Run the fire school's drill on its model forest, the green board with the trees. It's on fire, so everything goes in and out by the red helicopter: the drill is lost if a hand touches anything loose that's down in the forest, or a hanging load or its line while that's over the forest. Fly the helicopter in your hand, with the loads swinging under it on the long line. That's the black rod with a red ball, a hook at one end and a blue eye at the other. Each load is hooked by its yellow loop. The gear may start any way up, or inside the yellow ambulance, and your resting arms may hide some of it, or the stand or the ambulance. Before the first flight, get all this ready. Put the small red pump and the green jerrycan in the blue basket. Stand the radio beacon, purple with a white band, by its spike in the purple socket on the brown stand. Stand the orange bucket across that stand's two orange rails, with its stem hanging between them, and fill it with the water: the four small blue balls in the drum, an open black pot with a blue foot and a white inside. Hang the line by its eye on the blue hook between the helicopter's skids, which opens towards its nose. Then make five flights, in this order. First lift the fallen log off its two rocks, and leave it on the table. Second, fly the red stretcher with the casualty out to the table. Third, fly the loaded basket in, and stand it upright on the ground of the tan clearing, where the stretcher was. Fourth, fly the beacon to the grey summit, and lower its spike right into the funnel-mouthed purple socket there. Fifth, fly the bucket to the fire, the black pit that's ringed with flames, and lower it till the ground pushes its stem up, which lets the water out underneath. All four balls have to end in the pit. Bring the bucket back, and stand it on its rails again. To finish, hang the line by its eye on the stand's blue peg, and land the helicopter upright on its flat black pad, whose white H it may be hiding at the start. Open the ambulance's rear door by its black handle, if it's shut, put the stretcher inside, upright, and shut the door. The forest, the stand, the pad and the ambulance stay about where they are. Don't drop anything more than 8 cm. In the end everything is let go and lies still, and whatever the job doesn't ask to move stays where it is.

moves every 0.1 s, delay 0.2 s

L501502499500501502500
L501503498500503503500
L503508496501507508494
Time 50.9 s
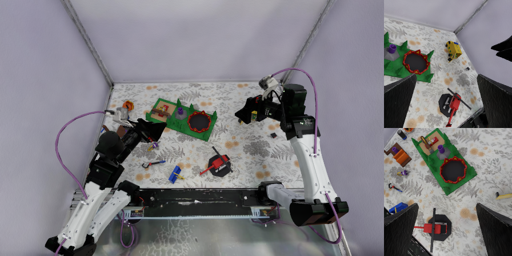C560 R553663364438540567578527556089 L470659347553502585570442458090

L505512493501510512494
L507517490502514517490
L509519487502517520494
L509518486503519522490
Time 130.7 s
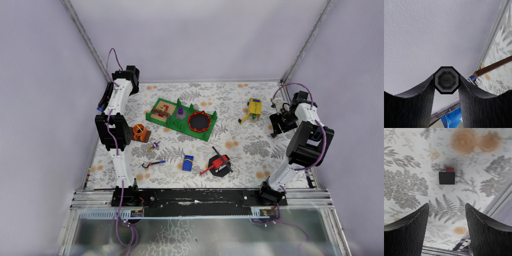C560 R616728373490596525594501534056 L392687388412548506548587507032

L498525515527484498490
L500528514528484498490
L500529514529484498490
L501530516530484498490
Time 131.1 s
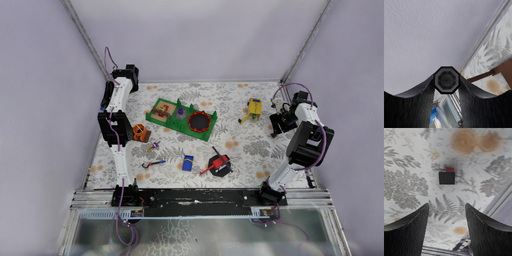C560 R616728373490596525594501534056 L392694393413548504546582534032

L501533517531484497490
L502537517530484497490
L502539517529484497490
L503540518529484497490
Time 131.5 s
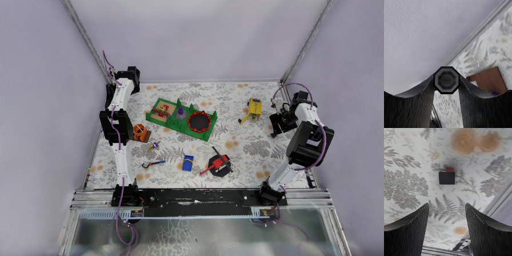C560 R616728373490596525594501534056 L393701396413548504541569560032

L503541518529484497490
L504541517529484497490
L505540517530484497490
L505539517530484496490
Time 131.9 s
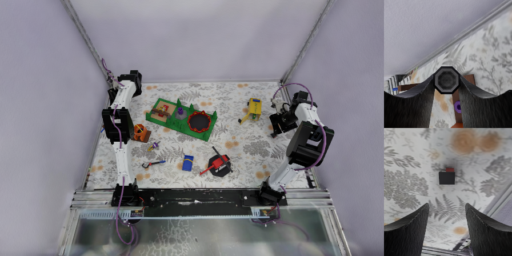C560 R616728373490596525594501534056 L394711400413548502531552579032

L505539517530485496490
L505539518529485496490
L506541517528486496490
L507541517527486495490
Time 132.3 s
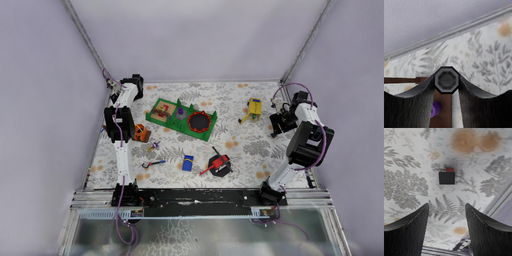C560 R616728373490596525594501534056 L395720404413548502519530593032

L506532512520490496490
L506530511516492496490
L506528508513495496490
L505529506511496496490
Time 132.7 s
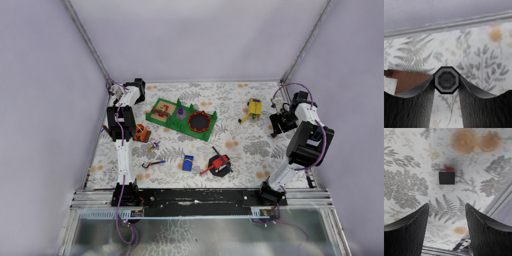C560 R616728373490596525594501534056 L395728408413548502508512599032

L505525504507497496490
L504521505506498496490
L504520505504499496490
L504519504504500496490
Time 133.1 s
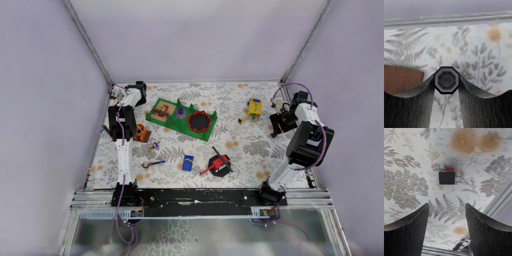C560 R616728373490596525594501534056 L396733408413549501505505600032

L504520503503500497490
L504520501502500497490
L504520501501500497490
L504520501501500497490
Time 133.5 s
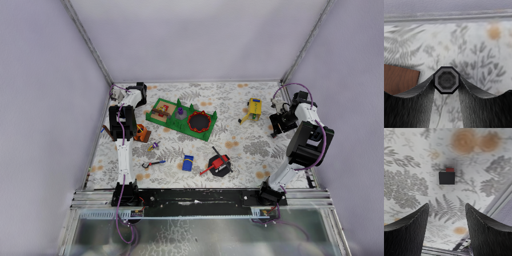C560 R616728373490596525594501534056 L396735409413549502504503600032

L504518500501500497490
L503516500501500497490
L503513500501500497490
L503512500501501497490
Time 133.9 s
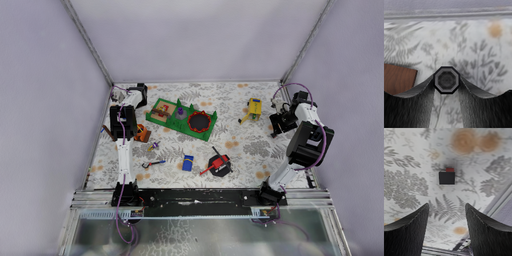C560 R616728373490596525594501534056 L396737409413549502504503600032

L503512499501501497490
L503512499500501497490
L503510500500501497490
L503508501501501497490
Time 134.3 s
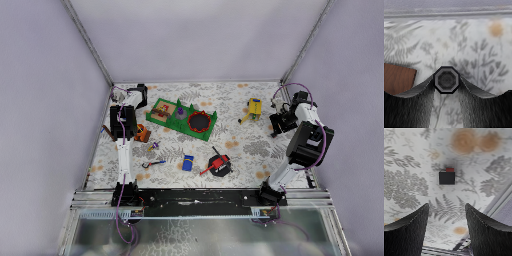C560 R616728373490596525594501534056 L396738409413549502504503600032

L503507501501501497490
L503507501501501497490
L503508500501501497490
L503508500501501497490
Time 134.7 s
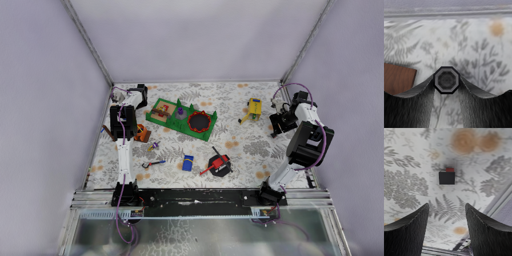C560 R616728373490596525594501534056 L396739409413549502504502600032

L503508500500500497490
L503507500500501497490
L503506500500501497490
L504506501500501497490
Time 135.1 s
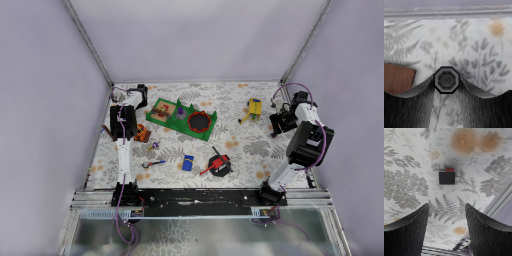C560 R616728373490596525594501534056 L396739409413549502504502600032

L503506500500501497490
L503506500500501497490
L503506500500501497490
L503506500500501497490
L503506500500500497490
L503506500500501497490
L503505500
L502505500
L502504500
L501503500
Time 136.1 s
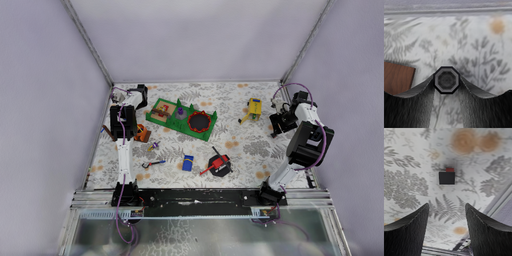C560 R616728373490596525594501534056 L396740409413550503504502600032

L501503499500500499522
L501503499500500499522
L501503499500500499521
L501503499
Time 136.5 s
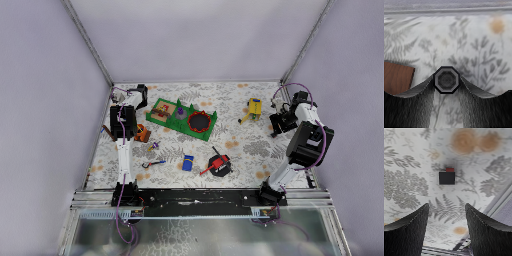C560 R616728373490596525594501534056 L396740410414550503504502600051

L501503499
L501503499
L501502499
L501501500
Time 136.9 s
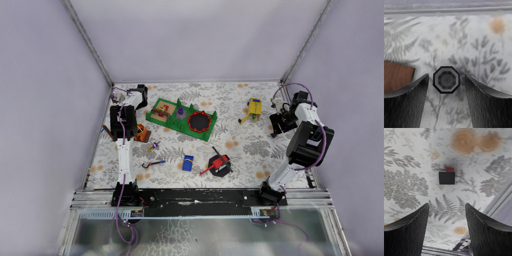C560 R616728373490596525594501534056 L396740409414550502504502600053

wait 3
L504497501
L507494502
L515488501
L522482501
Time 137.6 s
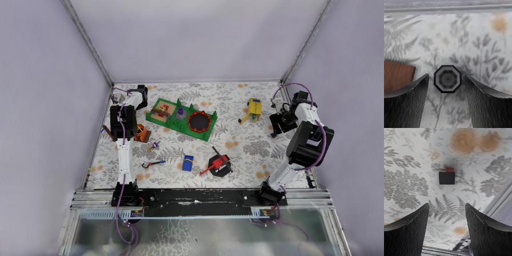C560 R616728373490596525594501534056 L397741409414551503504502600053

L526475500499500498500
L527472497497500497500
L521474490491501493500
L515478483486502490500
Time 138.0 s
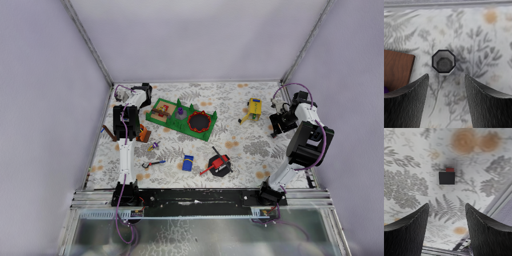C560 R616728373490596525594501534056 L405735411415552505506500600053

L509481479481504486500
L507480477479506484500
L505477476479508481495
L503474475479509480495
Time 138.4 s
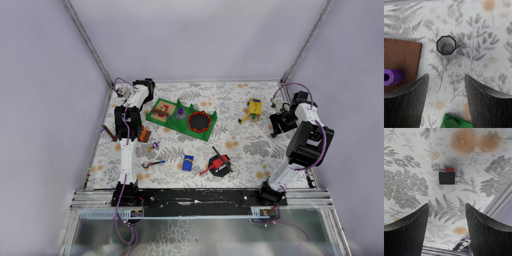C560 R616728373490596525594501534056 L411730409420560503510508599053

L502471474482511479494
L504464476485513478500
L506460476489516477500
L507457477492517477500
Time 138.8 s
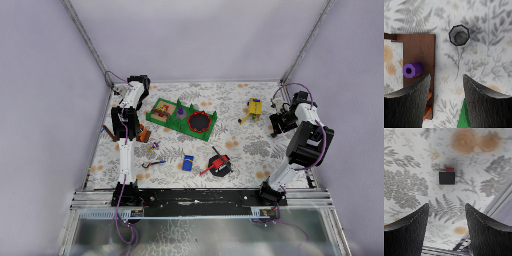C560 R616728373490596525594501534056 L412727402434575495522526594047

L508458477493518477500
L508464476492519478500
L508471475491521478494
L508475474491522478494
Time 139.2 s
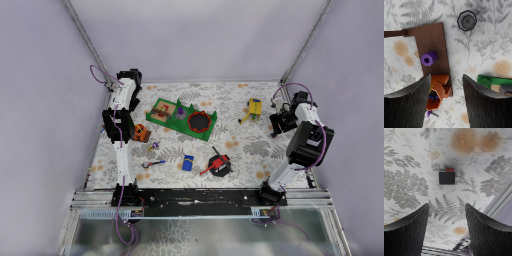C560 R616728373490596525594501534056 L415716397450587499542525588047

L509476472492522478494
L509476471494522478500
L510479471495521479500
L510483474497519481500
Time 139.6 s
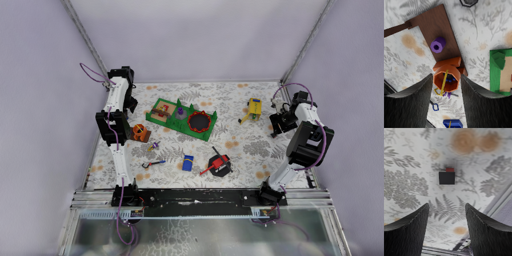C560 R616728373490596525594501534056 L417712391466594499559523577040

L509486478498517484500
L508488482499514487500
L506489487501512489500
L505489489503510490500
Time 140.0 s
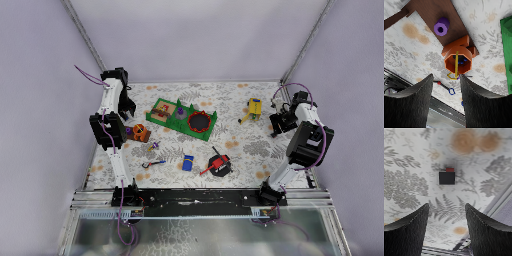C560 R616728373490596525594501534056 L420710383483599497576515563039

L503489490504509491500
L503488492505508491500
L502488495505507492500
L501489498505505494500
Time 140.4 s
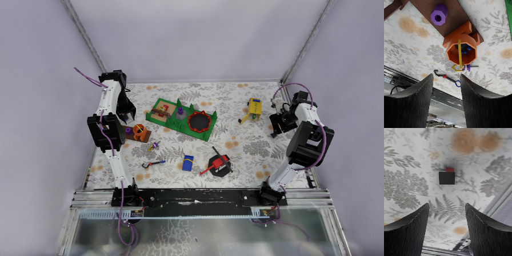C560 R616728373490596524594501534056 L421710379491599496582510556039

L500490500505503496500
L499490500504502498500
L499489500504501498500
L499489500504500498500
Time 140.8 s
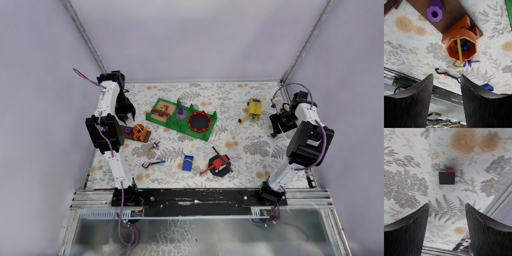C560 R616728373490596524594501534056 L422710378494600496584507553039

L499489501505500498500
L498489500505500498500
L498489500504500499500
L498489500504500499500
L498489501504500499500
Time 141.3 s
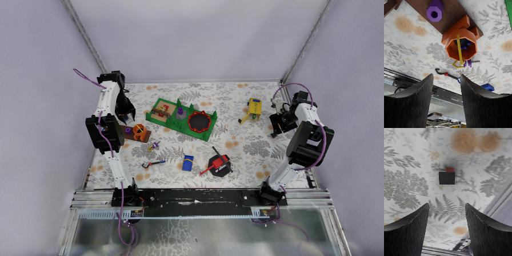C560 R616728373490596524594501534056 L422710378494600497585507553039

L498489501504500498500
L499489501504500498500
L499489501504500498500
L498489501504500499500
L498489501504500499500
L498489501504500499500
L499489501504500498500
L499489501504500498500
L498489501504500499500
L498489501504500499500
L498489501504500499500
L499489501504499499500
L498490501504499499500
L498490501504499499500
L499490501504499499500
L499490501504500499500
L502491493506506494495
L505491485507511489495
L508491478510517485494
L509490479513519484500
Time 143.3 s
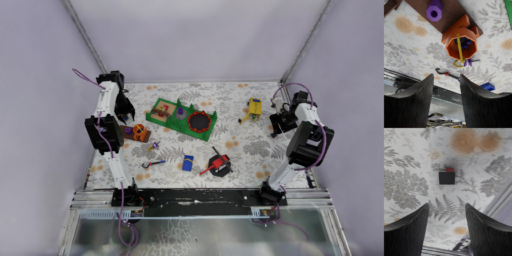C560 R616728373490596524594501534056 L422709376498600498587503550035

L510493482515521483500
L512496485517523483500
L512500488518523484500
L512502489520523485500
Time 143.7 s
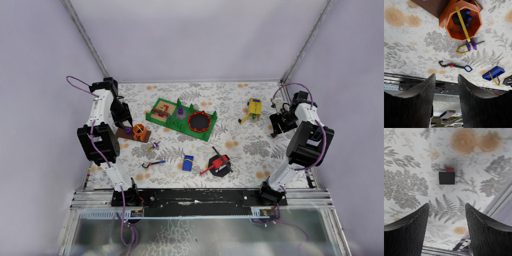C560 R616728373490596524594501534056 L424708366513599505593486534033

L511504492522523486500
L510506494523523486500
L509510497525522487500
L509513499526522488500
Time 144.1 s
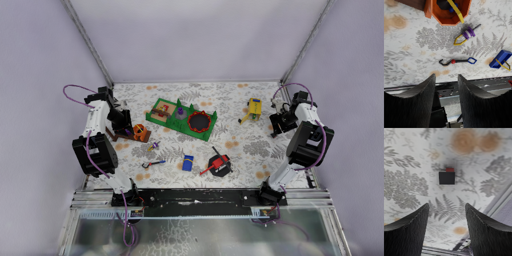C560 R616728373490596524594501534056 L426711359527595515595471513033

L509514500527521489500
L509513502529521490500
L508512504530520491500
L508512504531520492500
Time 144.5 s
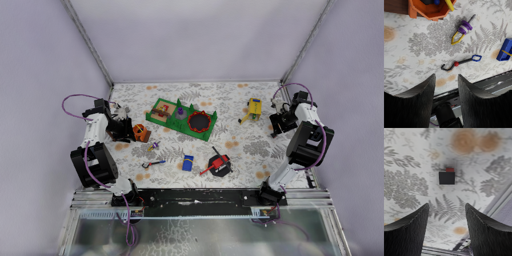C560 R616728373490596524594501534056 L428717354540588525592461491033

L508511504532519493500
L508511503533519494500
L508510503534518495500
L508509504534518496500
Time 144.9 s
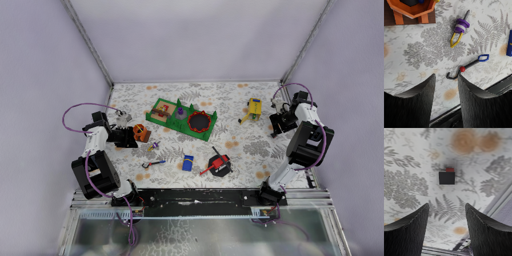C560 R616728373490596524594501534056 L430724350549579537586460469033

L508508504535517496500
L508508504535516497500
L508507503536515498500
L508506502537514499500
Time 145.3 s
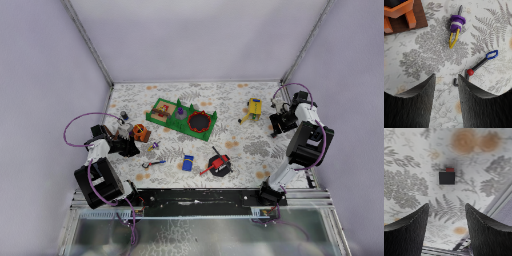C560 R616728373490596524594501534056 L431730347556569546581467451033

L508504505536513500500
L508502507533512500500
L507498509528510500500
L507496512523508500500
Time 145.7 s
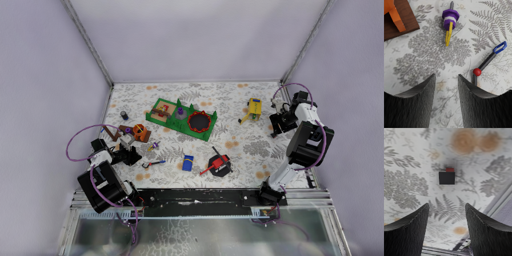C560 R616728373490596524594501534056 L433737344561556556575481437033

L507496512518505499500
L509497511514504497500
L509497509511504497500
L510495510509503496500
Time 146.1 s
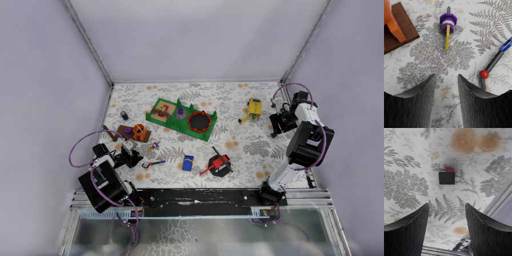C560 R616728373490596524594501534056 L434739346562548562572497430033

L512496510507503495500
L511495508505502494500
L508494507504502494500
L506493505503502494500
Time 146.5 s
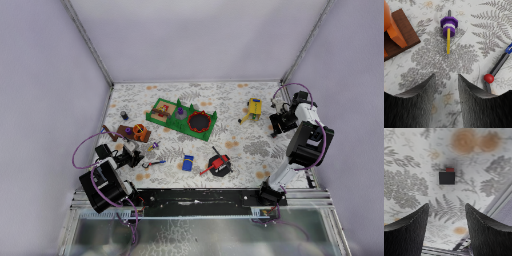C560 R616728373490596524594501534056 L435740347563546563570501429033

L507494503503502494500
L507494502502502494500
L507493502503502494500
L508494502502502494500
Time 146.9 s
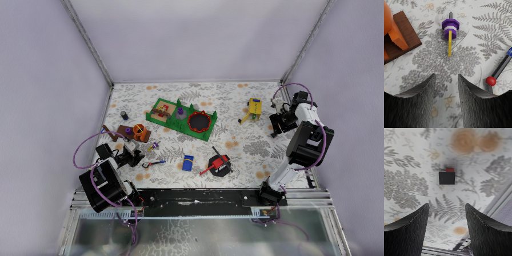C560 R616728373490596524594501534056 L435740348562545564571502430033

L508494501502502494500
L508494501502503494500
L508494501502503495500
L508494501502503495500
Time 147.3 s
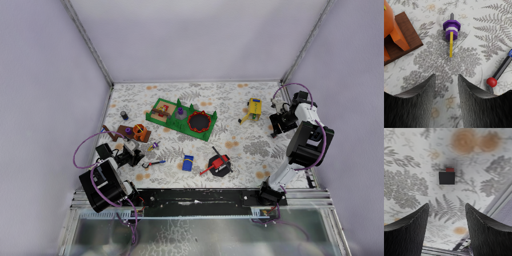C560 R616728373490596524594501534056 L435740349562545564571502430033

L508494500502503494500
L507494501502502494500
L507494501502502495500
L507494501502502495500
L507494501502502495500
L507494501503503495500
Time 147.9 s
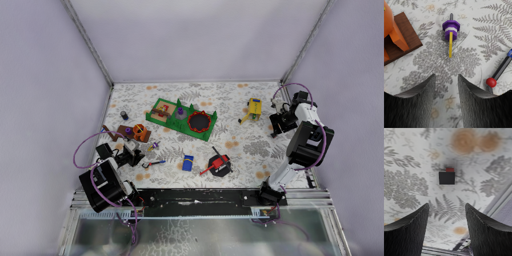C560 R616728373490596524594501534056 L435740349562545564571501430033

L507494501503503495500
L506494501503503495500
L507494501503503495500
L507494501503503495500
L507494501503503495500
L507494501503503495500
L507494501503503495500
L507494501503503495500
L507494501503503495500
L508496502503503495500
L509497504503503496500
L512501507502503497500
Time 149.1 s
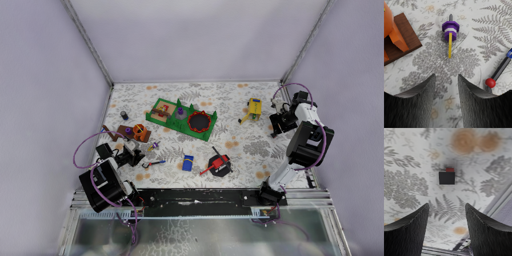C560 R616728373490596524594501534056 L436739349564543564571501429033

L514504510501502498500
L510503509
L507503511
L503502513
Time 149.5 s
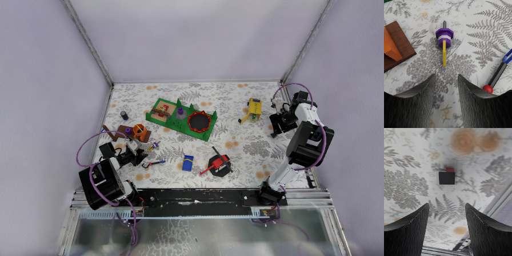C560 R616728373490596524594501534056 L440740350567542561567500426033

L503504511
L502504511
L500504511500497501500
L501505511500497501500
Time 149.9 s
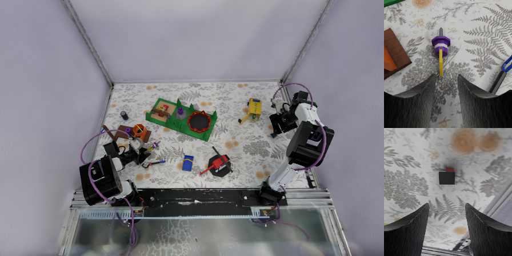C560 R616728373490596524594501534056 L443741352568540561567499426033

L500504509500497501500
L500503508501497502500
L499502508501497502500
L498502507501497502500
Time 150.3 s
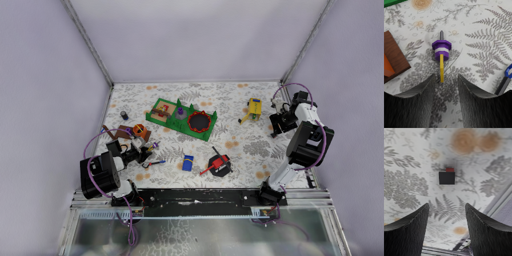C560 R616728373490596524594501534056 L444742354569540561567499425033

L497502505500497502500
L496502504500497502500
L497502503500497502500
L497502503
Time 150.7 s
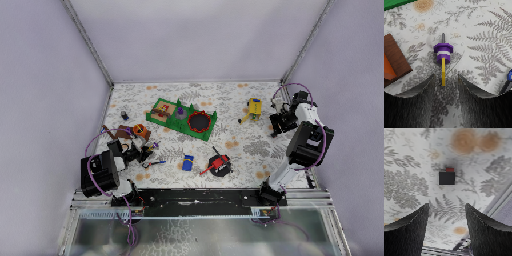C560 R616728373490596524594501534056 L444742355568540561567500426033

L497502503
L497501503
L497501503
L497502503
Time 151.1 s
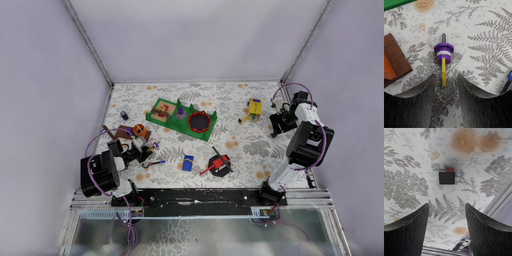C560 R616728373490596524594501534056 L444743355568540562567500426033

L497502502
L497502502
L497502502
L497502502
L497502502
L497502502
L497502502
L498501502
L498501502
hold
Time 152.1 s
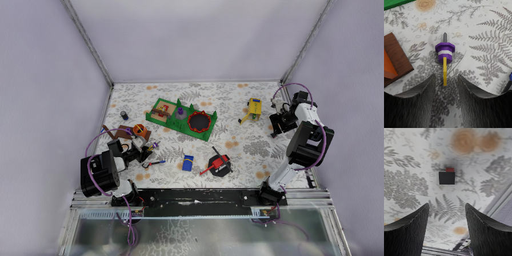C560 R616728373490596524594501534056 L444743355567540563568501427033

hold
L499500501499500500468
L500500501499500500468
L500500501500500500480
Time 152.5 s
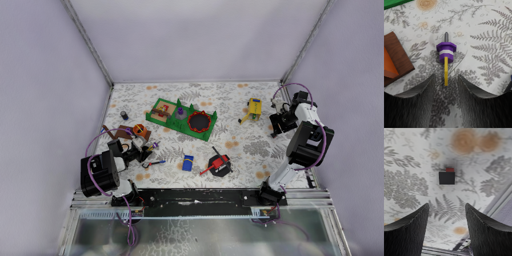C560 R616728373490596524594501534056 L444743355566541563569501427020

hold
hold
hold
hold
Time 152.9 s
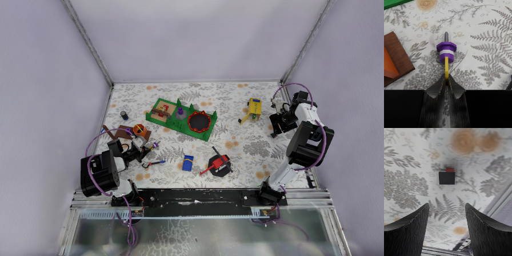C560 R616728373490596524594501534056 L444743355566541563569501427004

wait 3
L500497500
L499494500
L499485500
L499476500
L495467502499502503497
L492463503498503506497
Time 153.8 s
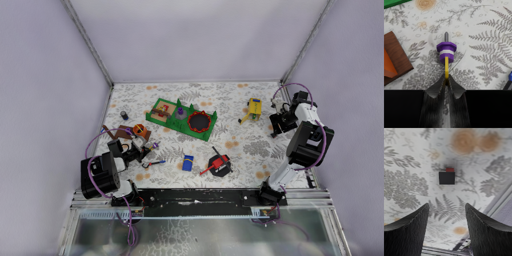C560 R616728373490596524594501534056 L444741354566541563569501427004

L487466500495506511497
L485472493492509516497
L482478487489510520497
L479479484488512522497
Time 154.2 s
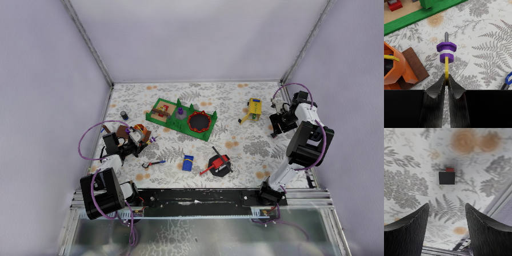C560 R616728373490596524594501534056 L441728358565546561565508424004

L478480481488512523497
L477480480487513524497
L477480479488513524497
L477478480488514525497
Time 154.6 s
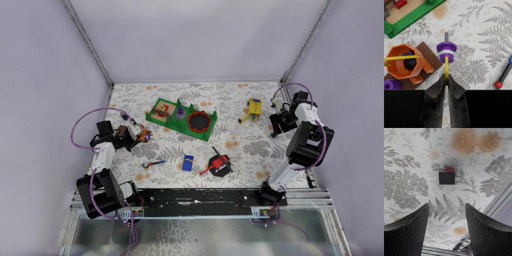C560 R616728373490596524594501534056 L434720358558564550554516417004

L477477482489514525497
L477477483489514525497
L476480487489515525497
L475483491489515525497
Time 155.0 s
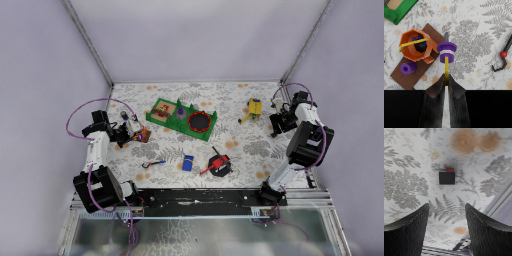C560 R616728373490596524594501534056 L426713356546580539540521411004

L473489498489514525497
L471492503489514525497
L470495508490514526497
L469495512491514526497
